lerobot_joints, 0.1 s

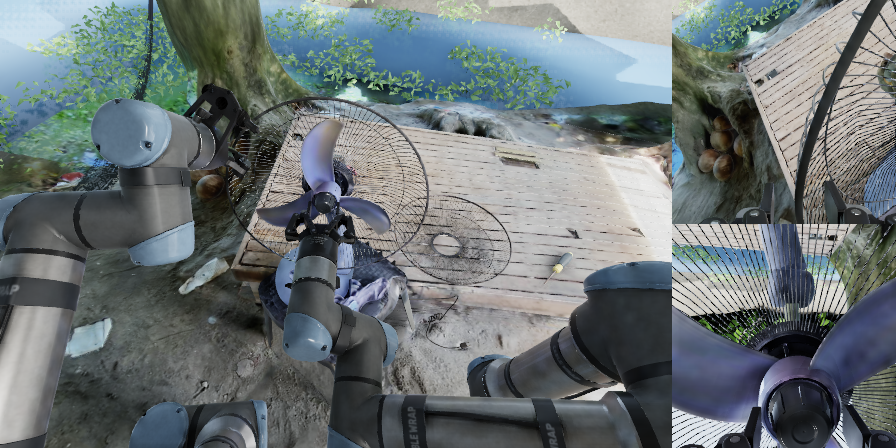R joints -2 -86 -119 -35 7 239, 418 60 546, 99 2 -10, -2 100 0, 59. L joints -82 -62 -101 -60 83 41, 461 249 647, 74 -1 -67, -40 -81 -43, 39. Camera -55 1 1068, 63 4 -77, 8 -100 1
{"right_j1.pos": -2.4, "right_j2.pos": -85.9, "right_j3.pos": -118.8, "right_j4.pos": -35.2, "right_j5.pos": 6.6, "right_j6.pos": 239.2, "right_grip.pos": 67, "left_j1.pos": -81.8, "left_j2.pos": -62.4, "left_j3.pos": -100.5, "left_j4.pos": -59.8, "left_j5.pos": 83.3, "left_j6.pos": 41.1, "left_grip.pos": 44}

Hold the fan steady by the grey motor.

{"right_j1.pos": -2.6, "right_j2.pos": -86.2, "right_j3.pos": -118.6, "right_j4.pos": -34.7, "right_j5.pos": 6.6, "right_j6.pos": 238.8, "right_grip.pos": 67, "left_j1.pos": -82.1, "left_j2.pos": -62.6, "left_j3.pos": -100.7, "left_j4.pos": -59.4, "left_j5.pos": 83.9, "left_j6.pos": 40.6, "left_grip.pos": 0}
